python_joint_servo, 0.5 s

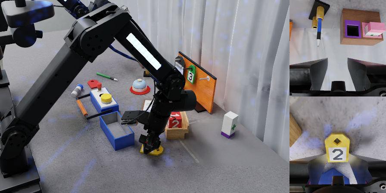R joints -4 132 84 -51 -10 -141, 363 -249 13, -19 18 -97, -68 -73 0, 43. L joints -1 114 67 16 1 1, 546 240 176, 84 -4 -54, 4 100 0, 35. Camera 23 -833 611, 41 74 -53, 87 -49 0
right.servo_j([-0.068, 2.309, 1.475, -0.898, -0.168, -2.468])
right.gripper.move(0.043)
left.servo_j([-0.020, 1.986, 1.176, 0.273, 0.022, 0.010])
left.gripper.move(0.035)

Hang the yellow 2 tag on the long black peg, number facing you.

right.servo_j([-0.068, 2.290, 1.479, -0.918, -0.176, -2.471])
right.gripper.move(0.034)
left.servo_j([-0.032, 2.208, 1.263, 0.439, 0.197, 0.116])
left.gripper.move(0.034)
